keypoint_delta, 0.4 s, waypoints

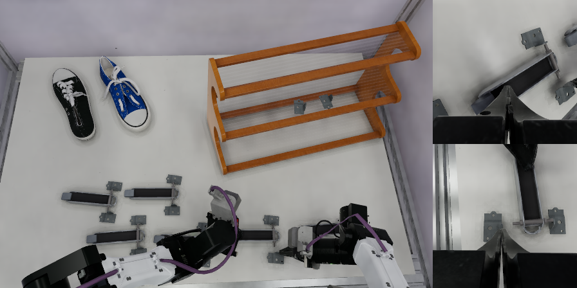R 201 956 145, -87 49 9, 10 -2 100, 2. L 94 970 196, 60 58 55, 80 -42 -43, 0. Camera 1003, 3 91 42, 100 -4 0

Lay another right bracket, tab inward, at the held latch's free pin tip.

R498514504500499503499499495 L498505499497505498496504498
